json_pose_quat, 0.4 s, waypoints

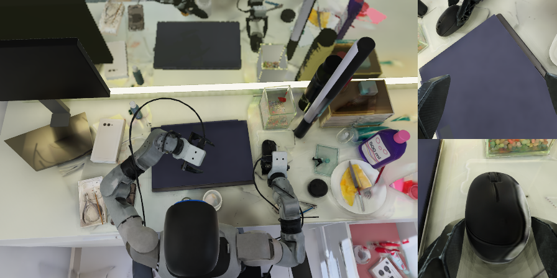R 304 -257 25, 84 0 -54, -1 -100 -1, 56. L 271 -25 140, -12 -73 -67, -84 44 -32, 82. Camera -11 -30 1036, 36 -1 -93, -3 -100 -1
{"right": {"position": [0.304, -0.257, 0.025], "rotation": [0.005, -0.878, 0.006, -0.479], "gripper": 0.056}, "left": {"position": [0.271, -0.025, 0.140], "rotation": [0.244, 0.423, -0.811, 0.322], "gripper": 0.082}}

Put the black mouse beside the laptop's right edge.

{"right": {"position": [0.305, -0.256, 0.017], "rotation": [0.003, -0.877, -0.001, -0.480], "gripper": 0.015}, "left": {"position": [0.271, -0.024, 0.141], "rotation": [0.244, 0.424, -0.811, 0.321]}}
